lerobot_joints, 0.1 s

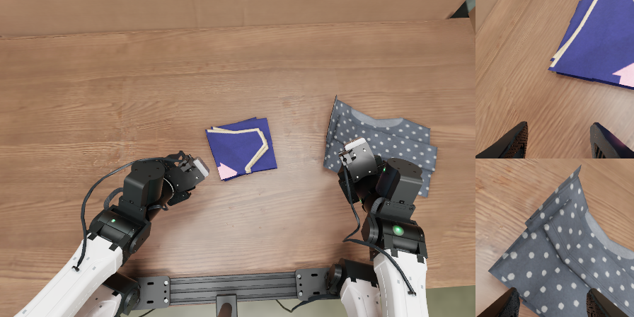R joints -15 47 26 -24 -11 -38, 266 -294 133, 75 -4 -66, 29 -88 38, 44. L joints -28 62 27 -3 0 38, 285 100 122, 69 -38 -61, -71 -52 -48, 46. Camera 68 -11 828, 30 -2 -95, -5 -100 0
{"right_j1.pos": -15.3, "right_j2.pos": 46.5, "right_j3.pos": 26.3, "right_j4.pos": -24.3, "right_j5.pos": -11.0, "right_j6.pos": -38.4, "right_grip.pos": 48, "left_j1.pos": -28.0, "left_j2.pos": 62.1, "left_j3.pos": 26.8, "left_j4.pos": -3.3, "left_j5.pos": -0.4, "left_j6.pos": 38.1, "left_grip.pos": 50}

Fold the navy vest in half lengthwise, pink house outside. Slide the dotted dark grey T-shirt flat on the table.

{"right_j1.pos": -19.3, "right_j2.pos": 69.8, "right_j3.pos": 43.6, "right_j4.pos": -34.5, "right_j5.pos": -2.6, "right_j6.pos": -64.3, "right_grip.pos": 39, "left_j1.pos": -33.4, "left_j2.pos": 81.2, "left_j3.pos": 46.7, "left_j4.pos": -13.7, "left_j5.pos": 0.3, "left_j6.pos": 62.5, "left_grip.pos": 39}
